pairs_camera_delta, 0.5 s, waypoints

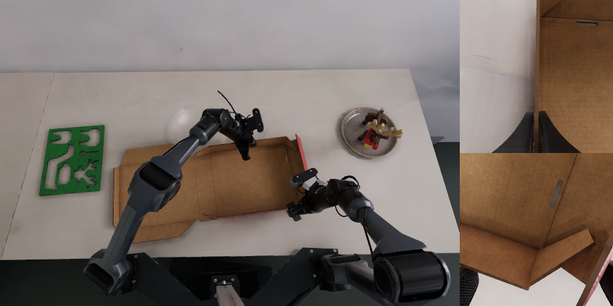R 233 166 915, -18 33 93, 89 -35 30, 100. L 79 -34 1003, 53 29 80, 14 90 -42, 3. Camera 956, 0 -37 -93

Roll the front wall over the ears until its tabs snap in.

R: position x=-7 y=-4 z=+0 rotation rx=+1.7 ry=+0.7 rz=-0.3 | L: position x=+2 y=+2 z=+0 rotation rx=-0.3 ry=-0.2 rz=-0.5 grip=-3
